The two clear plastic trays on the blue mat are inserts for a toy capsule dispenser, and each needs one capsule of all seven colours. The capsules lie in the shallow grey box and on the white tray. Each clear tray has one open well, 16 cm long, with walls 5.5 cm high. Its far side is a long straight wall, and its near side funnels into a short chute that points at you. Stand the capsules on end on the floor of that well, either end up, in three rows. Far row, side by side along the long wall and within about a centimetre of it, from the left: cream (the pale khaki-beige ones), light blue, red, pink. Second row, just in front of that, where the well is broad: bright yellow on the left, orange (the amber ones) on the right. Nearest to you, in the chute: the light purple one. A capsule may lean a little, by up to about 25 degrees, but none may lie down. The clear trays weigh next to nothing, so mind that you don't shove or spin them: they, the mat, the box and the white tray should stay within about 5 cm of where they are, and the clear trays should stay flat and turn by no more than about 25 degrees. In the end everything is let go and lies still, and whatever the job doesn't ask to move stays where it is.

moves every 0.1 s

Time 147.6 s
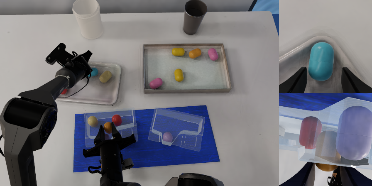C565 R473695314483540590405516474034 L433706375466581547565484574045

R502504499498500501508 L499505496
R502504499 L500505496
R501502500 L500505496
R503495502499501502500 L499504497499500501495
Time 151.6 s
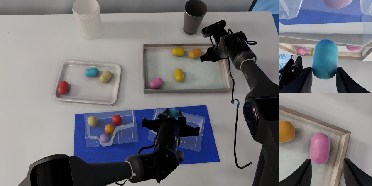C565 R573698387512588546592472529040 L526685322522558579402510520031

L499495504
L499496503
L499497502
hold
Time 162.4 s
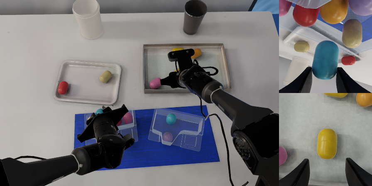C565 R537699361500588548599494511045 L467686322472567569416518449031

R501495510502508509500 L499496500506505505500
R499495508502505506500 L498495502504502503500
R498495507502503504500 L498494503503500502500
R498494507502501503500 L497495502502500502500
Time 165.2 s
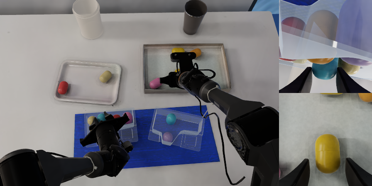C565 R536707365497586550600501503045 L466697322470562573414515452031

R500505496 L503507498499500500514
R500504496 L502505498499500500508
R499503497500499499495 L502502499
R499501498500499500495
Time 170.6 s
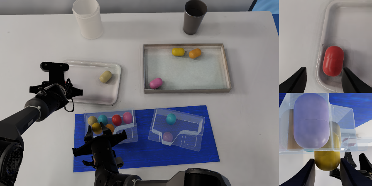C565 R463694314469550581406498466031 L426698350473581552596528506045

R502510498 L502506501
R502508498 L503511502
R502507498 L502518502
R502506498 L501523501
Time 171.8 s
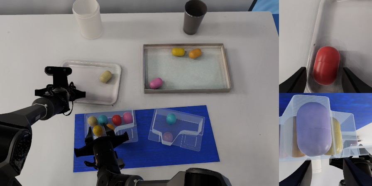C565 R465695314469550581406492468039 L427706352474580554596526507045

R522478521491521524500 L500506495
R530482528488528528500 L500506495
R539486534485536535500 L500505496499501502495
R543487537484542539500 L500503497499501501495
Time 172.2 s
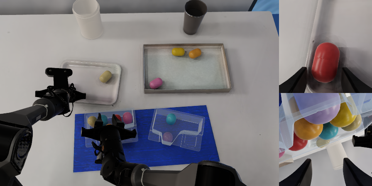C565 R474690322478553582408461500039 L427708351474581553596526506043

R546488539485546543500 L500501498500500501492
R547489540487548544500 L500500499500500501492
R546490541490549545500 L501494499501501501492
R545491541492550545500 L501488499502502501492
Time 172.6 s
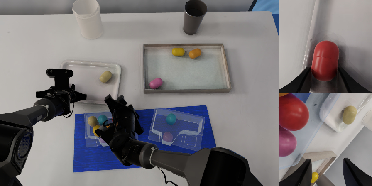C565 R488690335496560580447431549039 L427708350475581553596527505032

R544493540494551545500 L510479496503509505492
R544495540495552545500 L519471494504516509492
R544498539497553544500 L533467491503526516495
R544501539498553543500 L541466489502533521495
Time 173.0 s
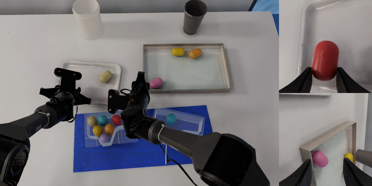C565 R501689347508565576508424564039 L433702349478578559594533492031

R544504538500553542500 L551470485500541527506
R543505537501553541500 L558474483499547532500
R543504537503553541500 L563477481500549535500
R542504537504553541500 L565479480501550536500
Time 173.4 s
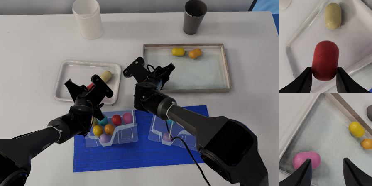C565 R516692361521572566578447534039 L457693343489572568554562443031

R542504537505554540500 L567479479504549537500
R542504537506554539500 L568478480506549538500
R541503537508554539500 L572475481509548538500
R541503536509553538500 L574475482511547539500
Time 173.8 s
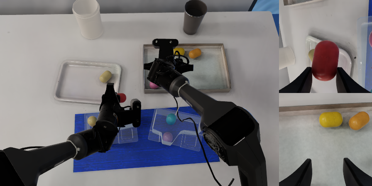C565 R530694374526578557596486476039 L481688335502567575487574434031

R540503535510551537500 L577479481513546541500
R538503534510549535500 L578482480514545542500
R534502531509544532500 L577485480516541542500
R529501528508539529500 L576487481517538541500
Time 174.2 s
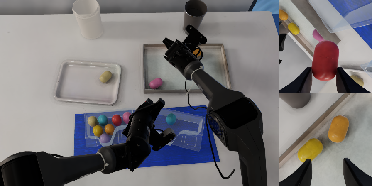C565 R542697385525582551568523431039 L508684328514559579428561467031

R524500523507532524500 L569490482517532537500
R520500519506527520500 L563492484517528534500
R515499514504520514500 L551496487515522528500
R511499510503515511500 L543499490513518524500
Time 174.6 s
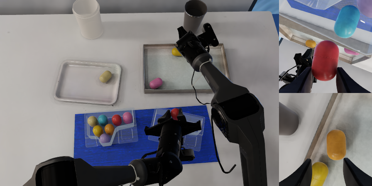C565 R548698391523584549540538417039 L529684322521553582405532503031

R506497506502509506500 L531499494510512518500
R503496504502505504500 L523498497508508513500
R502496503501502502500 L512496500506504507500
R501496502 L505495501504501503500
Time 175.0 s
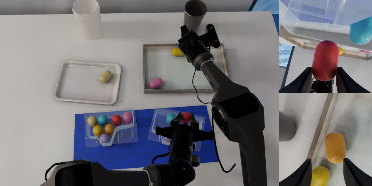C565 R549698391523585548534539415039 L536686320522551583403518515031

R501496502 L501494503
R501496502 L500493503
R501496502 L501493503
R501497501 L501493503
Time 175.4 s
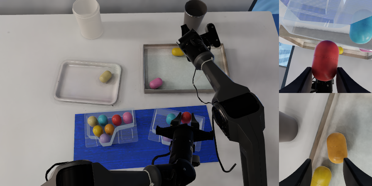C565 R549698391522584549533540415039 L536685320522550584403518514031

R501498501 L501494502
L500497501
hold
hold
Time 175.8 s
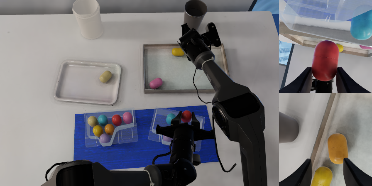C565 R550697392522584549533540415039 L536684320521549585403518514031

hold
R500506499 L499503501500500501500
R500512499 L499507502
R500520499 L499514502
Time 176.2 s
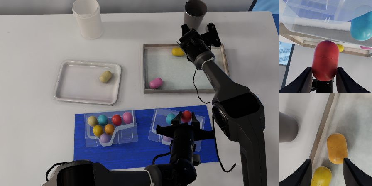C565 R549698391522585548533540415039 L536685320521549585403517515031

R500525499 L499521502
R500525500 L498526502
R499523500 L498529501
R499517501 L498527501
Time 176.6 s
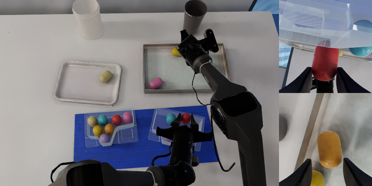C565 R550706391522585548533540414039 L537692321521548585402516515031

R499513500 L498524501
R499508500 L498518500
R499505500 L498514500
R499503500 L498510500
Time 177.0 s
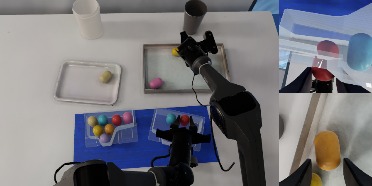C565 R550707391522585548532540414039 L537696321521547586402516515031

R499503499 L497508500
R499503499 L497507500
R499503499 L498507500
R499502500500499500495 L498506500498500501514
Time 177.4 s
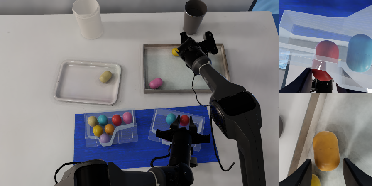C565 R550708391522585548533540414038 L537696321521547586402516515033

R498501500500499500495 L498506500498500501508
R498500500500500500492 L498505500
R499500500500500500492 L498504500
R499495498500500500492 L497498500499499499500
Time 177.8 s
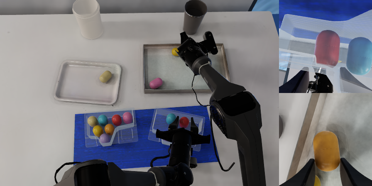C565 R550708391522585548533540415031 L537697321521548585402516515039

R500490497500500501492 L497491501499499498500
R497483486497500506495 L489482506495493494500
R494476475494500511495 L482474510490488490500
R488470458488500519506 L470475517482480486500
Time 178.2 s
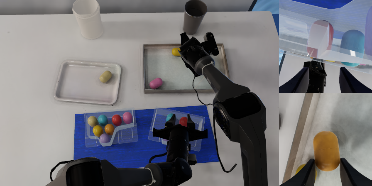C565 R548704386516588545531539413031 L532693323517553583403522505039

R486469445483500525500 L462479522476475484500
R482467429480499534500 L454485527470469479500
R478465418478498541500 L449489529465465475500
R474465413479500547500 L447497531464463470507
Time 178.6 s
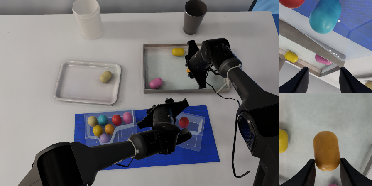C565 R543694363482596523518526405031 L515690332502576564416536460041

R471464414482501551500 L448502531464462467507
R472467421486505550500 L449504532467461464500
R474469429489508548500 L452504532469461462500
R477473440492511543500 L453502533474460459500
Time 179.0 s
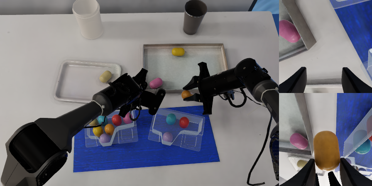C565 R536686336437577510500513401031 L494694343510594533462535414045

R479477448494513539500 L453501535478458458500
R483485458494515533500 L454501535483458460500
R486492465493515528500 L455501534486459462500
R489496474493514522500 L461502531490462466500
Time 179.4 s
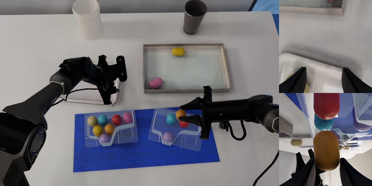C565 R532685320417554515481499402031 L476696354536589526521519404045

R491498479494512518500 L465503529493466470500
R494496487497509513500 L470503525496471476500
R496495492498508510500 L475501522497476480500
R497493498500505507500 L482500517498482486500
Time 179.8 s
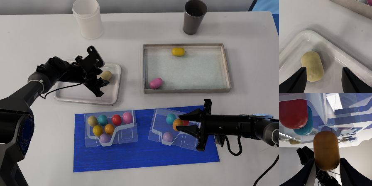C565 R530687314414546519473490404031 L465698361549580535554504416045

R498492501501503505500 L487500513499486489500
R499491503502502504500 L494499508500492494500
R499491503502502504500 L498499504501496497500
R499491502502502504500 L501498503
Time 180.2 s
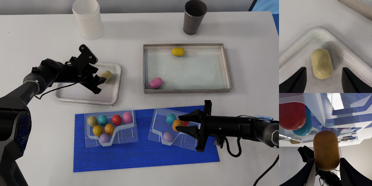C565 R530687314413545521472489405031 L463699363550577538561500421045

R499491502502501504500 L501498502
R499493502501501503500 L501497502
R499495502 L501497502
R500497501 L501498502
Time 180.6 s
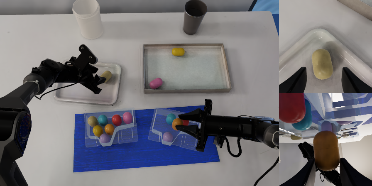C565 R529685314412543522471490405031 L463698363551577539562500421045

L501498501
hold
hold
hold
R500503500501500499500 L500505500
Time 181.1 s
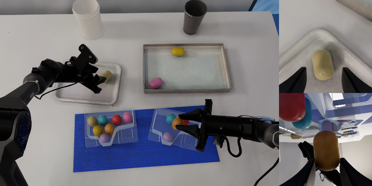C565 R529685314412543522471490405031 L463698363551577540562500421045

R499506500502500498500 L500511501
R499512500502500498500 L501518501
R499519500 L502523500
R500525499 L501523499
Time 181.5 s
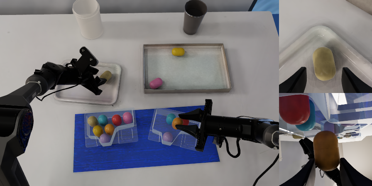C565 R530687315412542524470492405031 L463703364550576540562500422045

R500527499 L501521499
R499525498 L502515499
R499523498 L503511499
R499518497 L502507499
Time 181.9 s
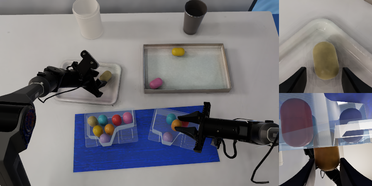C565 R530693315413542525470493405031 L462707364550576541563501422045

R499514497 L502505499
R499510496 L502504498
R499508496 L502503498
R499508496 L502503498
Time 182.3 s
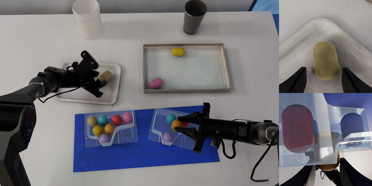C565 R530694316413542525470493405031 L462708364550576541563501422045

R499508496 L502503498
R499507496499499499514 L502503498499500499495
R499505497499499499509 L501502499499500499495
R499503498 L501500499500500499492
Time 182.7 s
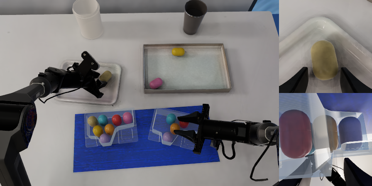C565 R529695315413543524470493405040 L463709364550576540563500422040

R499502499 L501500499500501500492
R500495500503499499500 L502494499500500499492
R501489502506499499500 L502489499500499498492
R502483508515496496500 L509483494496494494492
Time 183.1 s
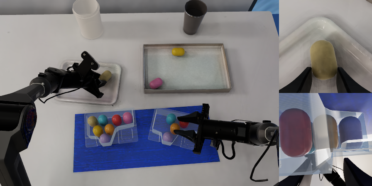C565 R529694315413543524471495404040 L463708364550576541564499423031

R503480514522492494500 L515477489492489489492
R504481523531486490500 L524476482484483484495
R505483532537481487500 L530477478478479480495
R506483539545476483500 L538477472470473475506
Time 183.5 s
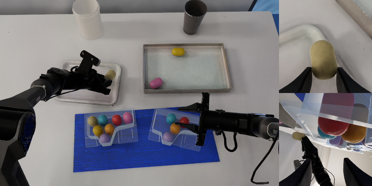C565 R530689322413543525487529405040 L470702359555574539576475440031

R507483544550472481500 L542476468465470473500
R508488548552469478500 L546475465461468473500
R509491549553468477500 L547474465458468473500
R510499551552467476500 L547475464456468475500
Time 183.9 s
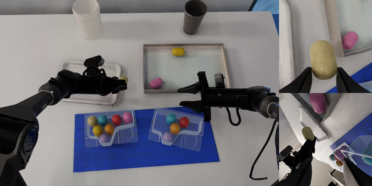C565 R532686338416549523526574438040 L485695349564571530576436490031

R511505552552465475500 L546475464454468476500
R510508553551464475500 L546475463453469478500
R510509554551463474500 L546474463452470480500
R510509554551463474500 L544474464452473482500
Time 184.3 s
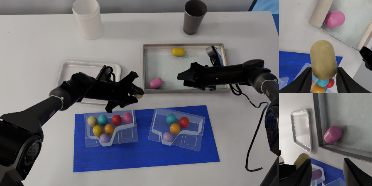C565 R535689354420557519557582492040 L499689339571568520555429545031

R511508554550462474500 L542473467454474484500
R511508555550462473500 L537478472458478488500
R511508555550462473500 L534483476462481491500
R511507553547463473500 L527491481468485495500
